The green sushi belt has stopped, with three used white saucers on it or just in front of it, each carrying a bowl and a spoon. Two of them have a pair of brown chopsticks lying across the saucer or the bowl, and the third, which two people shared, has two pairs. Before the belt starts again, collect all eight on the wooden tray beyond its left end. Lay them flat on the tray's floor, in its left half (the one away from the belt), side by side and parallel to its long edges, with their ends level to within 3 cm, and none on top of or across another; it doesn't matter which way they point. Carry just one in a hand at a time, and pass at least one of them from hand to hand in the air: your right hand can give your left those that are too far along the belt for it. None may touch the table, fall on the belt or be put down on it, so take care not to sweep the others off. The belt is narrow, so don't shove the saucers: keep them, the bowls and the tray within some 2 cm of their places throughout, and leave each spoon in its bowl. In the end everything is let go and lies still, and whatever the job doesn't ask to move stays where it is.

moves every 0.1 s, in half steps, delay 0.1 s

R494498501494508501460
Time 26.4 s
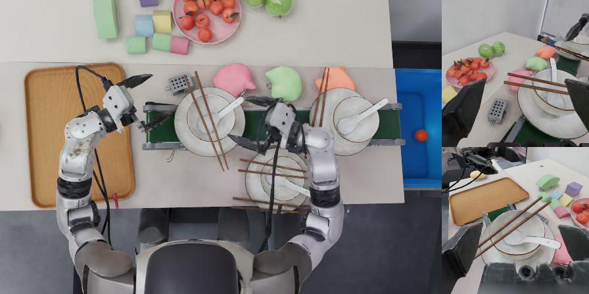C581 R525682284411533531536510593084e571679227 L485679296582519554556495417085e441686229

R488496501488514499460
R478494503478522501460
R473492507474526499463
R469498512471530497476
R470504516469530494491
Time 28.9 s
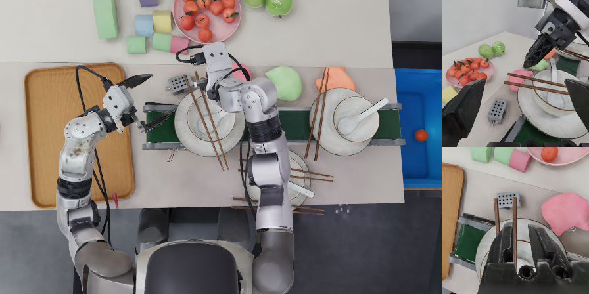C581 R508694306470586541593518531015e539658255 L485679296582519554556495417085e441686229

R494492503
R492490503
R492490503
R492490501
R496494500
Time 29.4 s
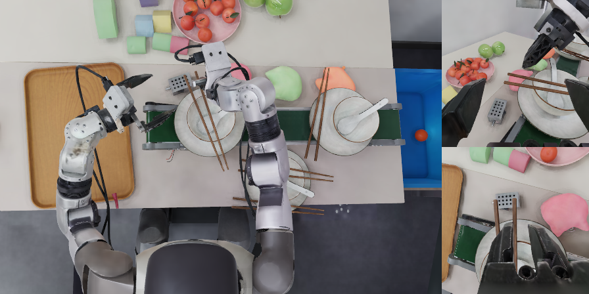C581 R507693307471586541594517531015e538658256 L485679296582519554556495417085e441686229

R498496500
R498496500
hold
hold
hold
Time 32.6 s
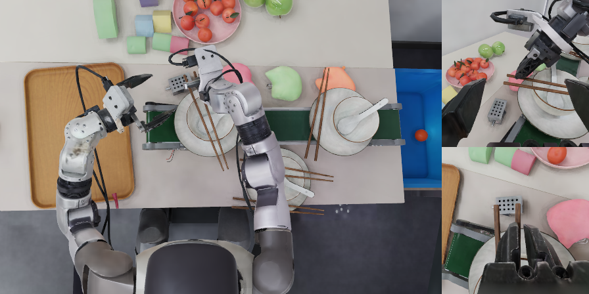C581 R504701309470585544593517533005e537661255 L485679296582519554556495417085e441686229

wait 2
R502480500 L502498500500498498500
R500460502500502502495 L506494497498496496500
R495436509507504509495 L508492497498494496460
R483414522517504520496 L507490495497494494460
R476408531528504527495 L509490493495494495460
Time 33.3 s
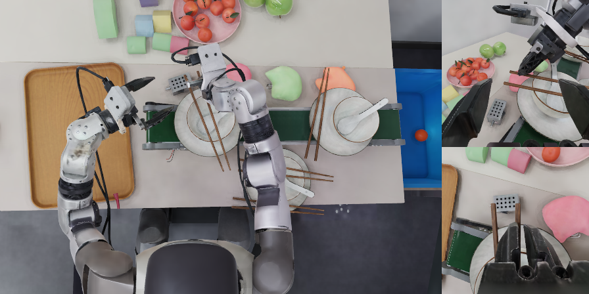C581 R506697309471585544594516530005e537660255 L486679296581519556558494419062e442687229

R472412536534506532495 L509488493495492495474
R472412536539508536495 L511486493495490493487
R476412533539510537495 L513486492495490493500
R477410529539510537495 L513488490493490493500
R481410525541510537495 L513488490493490493500
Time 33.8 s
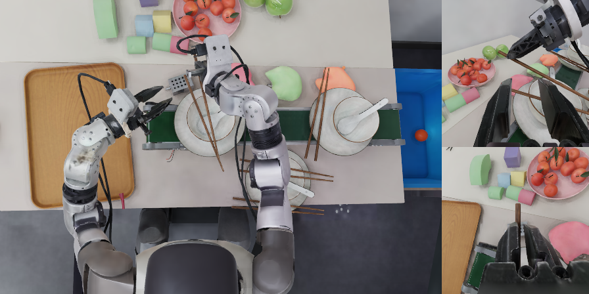C581 R503683315458565564591530529005e541665254 L488676295576517562564488424027e445689229

R484412518541510537495 L513488488495490491500
R485412512541510537495 L515488488495490493500
R489412505541510535495 L513488488493490493500
R494412503543512535495 L513490488493490493500
R500414498543512535495 L513488488495492495500
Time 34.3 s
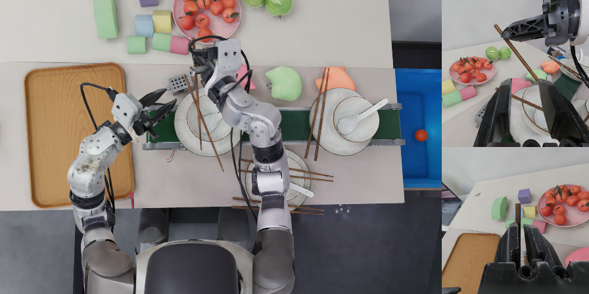C581 R501672317453539579586542531005e543673250 L490674293571516568570481431027e449691229

R501414494543512535495 L513488488495492495500
R505416489542512533495 L513492490496494497500
R506422487538510530495 L513494490
R507434489531508522495 L509496493498498498500
R503442490527506519495 L511496493
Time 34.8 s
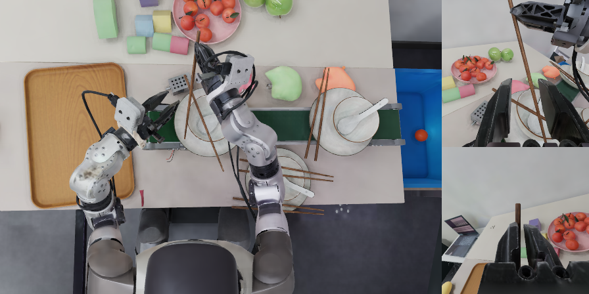C581 R503661316456509589579551534005e543682245 L491672292567515573574477437027e454693231

R503452490522504517495 L513496492498500496500
R501458490520504516495 L513496492
R499466492515502510495 L511496493498500498500e492498499
R495472493511500507495 L514500498e486496498
R493478495509498505495 L520500502
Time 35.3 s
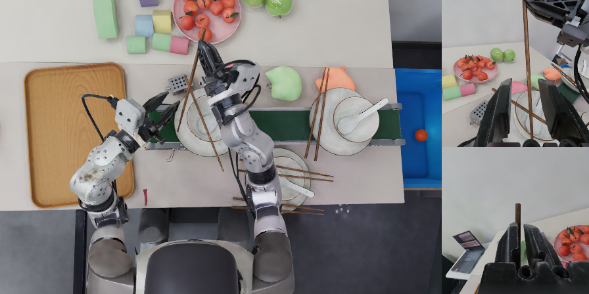C581 R504656314460495591576554536005e542684243 L491670291564515575576476439027e456693231

R493482495506498503495 L523506507
R494482497506498503495 L519506510
R494484497506498503495 L515504506
R496484497506498503495 L510504503
R496488497 L508502499
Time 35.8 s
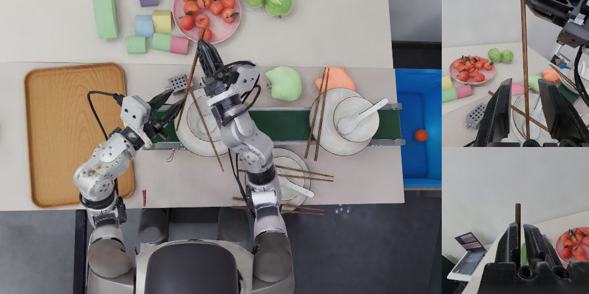C581 R504654314459493591575554538005e542684243 L494671293565515574575475439027e455693231

R498492498 L508502499
R498496500 L508502499
L508502499
L506500499
L504500500
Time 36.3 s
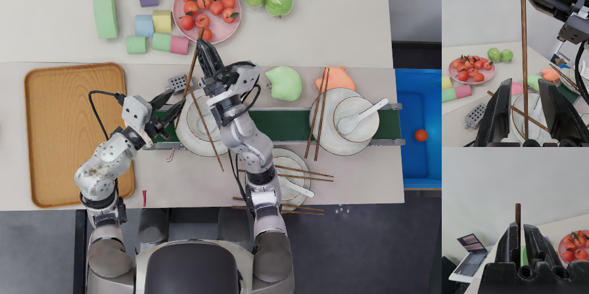C581 R503653314459491591574554539005e541684243 L494671293566515574575475438027e455693231

hold
hold
hold
hold
L507502507
L512502515
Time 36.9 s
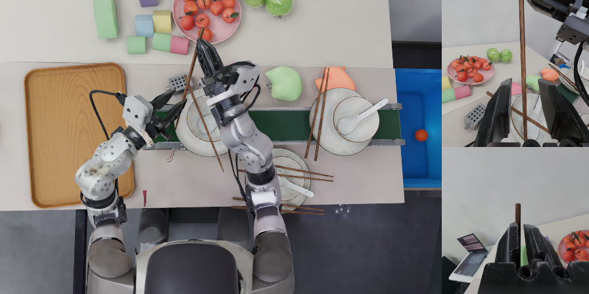C581 R503653314459491591574554539005e541684243 L495671293566515573574475438027e455693232

L514502516
L509500511
L509502509
L509500511
L510500513
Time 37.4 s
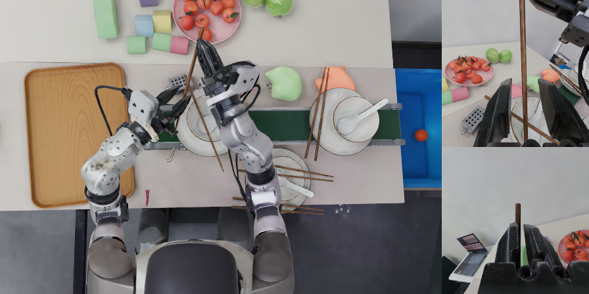C581 R503653314459491591574554539005e541684243 L497672296566516573574475438027e456692233

L510500513
L509500511
L505500507
hold
L500498500502500500473
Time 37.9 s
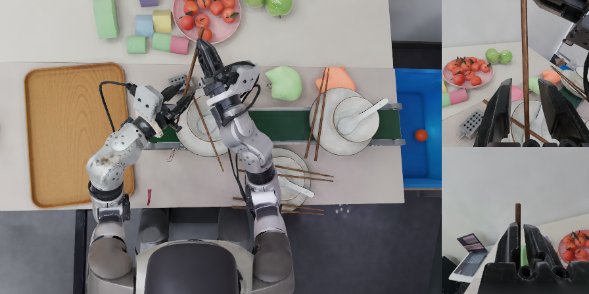C581 R503653314459491591574554539005e541684243 L499672298566516573574475438027e457692234

L500496500502500502473
L500496500502500502488
hold
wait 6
R500500500498500500518
R500500500498500500518
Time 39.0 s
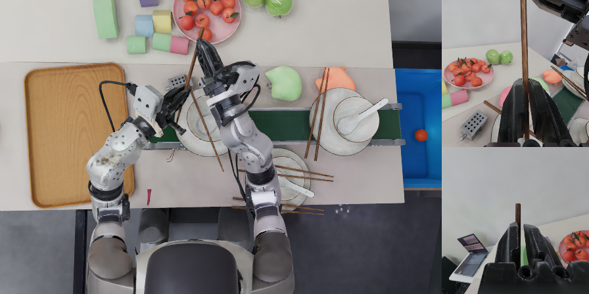C581 R503653314459491591574554539009e541684243 L499672298566515574575476438005e457691234

R500500500500500500512
hold
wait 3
R507502489 L487502506
R511504476 L477504511
R512508468495498495500 L453514514494496501497
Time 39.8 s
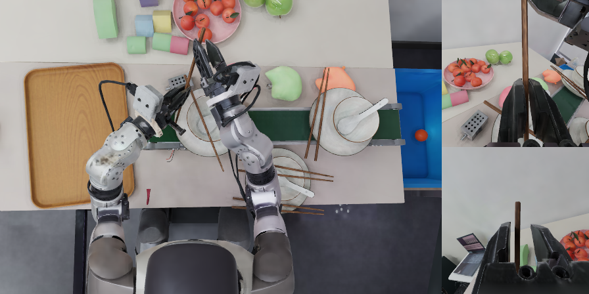C581 R504654313459492591574554539021e542685242 L498672298567516573574476437005e455691234

R510512467493498491500 L435526514490492503497
R505510477495498493500 L451522508490494503497
R501516488493498491500 L452530502488492503497
R499520494490496487500 L445538497487492506497
R496526497488496481500 L429546495483488508497
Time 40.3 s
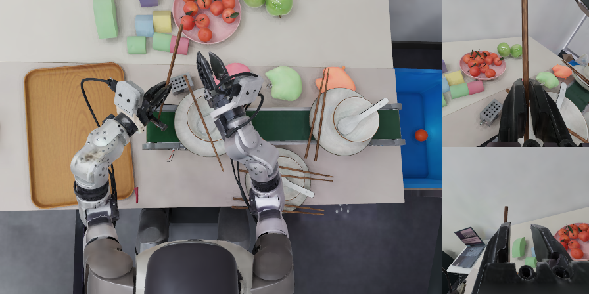C581 R505657308457499590577551537021e544686241 L486678300561524576579475444005e449690232

R494528497486494482500 L429544493483488508497
R492532499485496480500 L428544489483488506497
R492536501483496480500 L428544489483488506497
R494524501488496485500 L451530492488492503497
R494526499488496485500 L451528492488490503497
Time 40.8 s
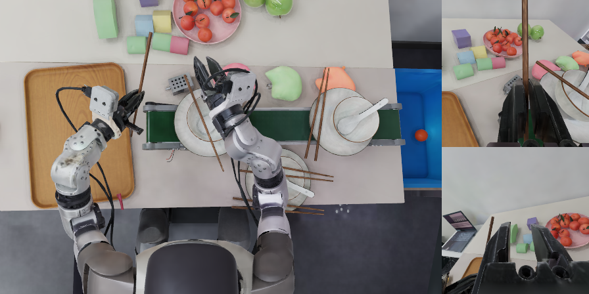C581 R504662308455513588582544536021e545683243 L471687298553537576585475454005e442689226

R496528499488496481500 L440534489485488506497
R494532499485496480500 L422542486483484510497
R496524500488496485500 L444530491489490507497
R496526500488496485500 L444528489489488507497
R498528498486496484500 L436530486487486508497
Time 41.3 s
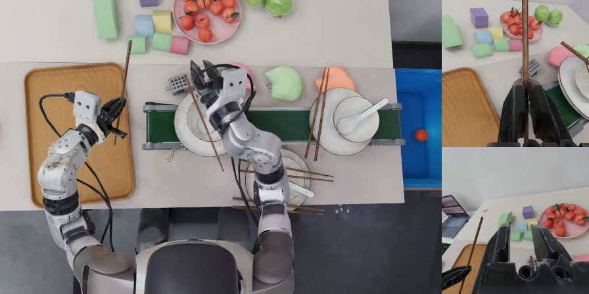C581 R502666308454525586586538535021e545681245 L461694296546547576589475462005e438687222

R496532499485496480500 L421540480483484510497
R498524498488498485500 L442528487487488506497
R500524498488498485500 L442524487489488505497
R500526496488496483500 L433528482487486508497
R498530496485494480500 L418534476483482512497
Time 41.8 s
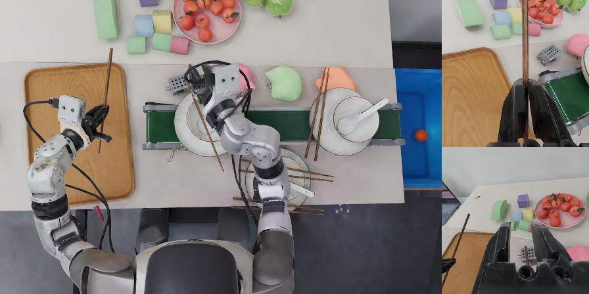C581 R501671307456537582589530534021e545678247 L448702292537558573593476472005e434685219

R500524498490496485500 L441522483489486507497
R500524496488498485500 L441522481489486507497
R501526496488498481500 L433528476485484510497
R499528494485496480500 L418532470483482512497
R497522494490496485500 L441520479489486509497
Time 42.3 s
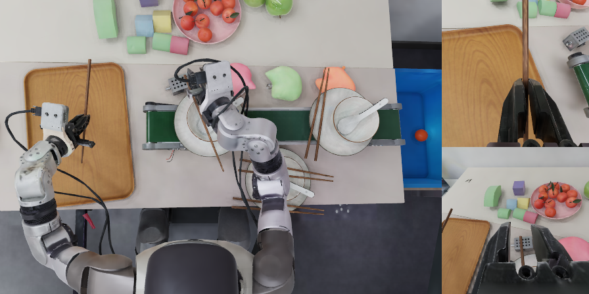C581 R501676307459548577591522534021e544675249 L437707288527567569596480482005e431683216

R499522494488496487500 L440520475489486509497
R497524494488496483500 L432524470487484510497
R497528492486494482500 L417530464483482512497
R499522494488496485500 L440518475489486509497
R499522492488496485500 L440518471487486510497
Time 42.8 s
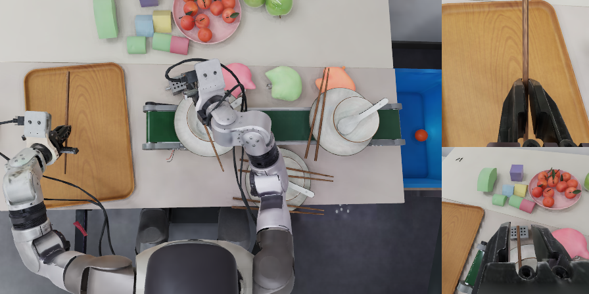C581 R501681306464560571592514536021e542672251 L423714282515576563599485494005e428680213

R499522492488496483500 L435524464485484510497
R499526490486494482500e501478510 L420528456482482514497
R499520492490496487500e505482507 L442518469487486510497
R499522494491498489500 L444518471489488509497
R500520496491498489500 L446524468489486509497
